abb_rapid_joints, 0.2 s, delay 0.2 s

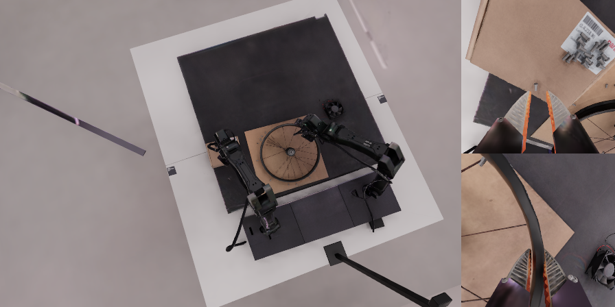R joints 36 116 86 -40 12 -12, 412 -66 105, 40 1 -92, 60 -75 26, 14. L joints 12 116 97 -67 0 -17, 397 361 127, 5 1 -100, 47 -88 2, 19. Camera 196 416 1303, 18 -6 -98, -33 -94 0
T_ROB_R: MoveAbsJ [36.4,115.9,86.3,-40.4,11.9,-11.8], vmax, fine, tool0;
T_ROB_R: g_MoveTo 13.8;
T_ROB_L: MoveAbsJ [11.9,115.9,97.2,-67.4,0.0,-17.2], vmax, fine, tool0;
T_ROB_L: g_MoveTo 19.0;

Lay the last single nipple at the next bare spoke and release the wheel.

T_ROB_R: MoveAbsJ [36.5,116.2,86.9,-40.6,11.6,-11.8], vmax, fine, tool0;
T_ROB_R: g_MoveTo 9.4;
T_ROB_L: MoveAbsJ [12.1,119.9,97.1,-67.2,0.0,-16.9], vmax, fine, tool0;
T_ROB_L: g_MoveTo 14.2;
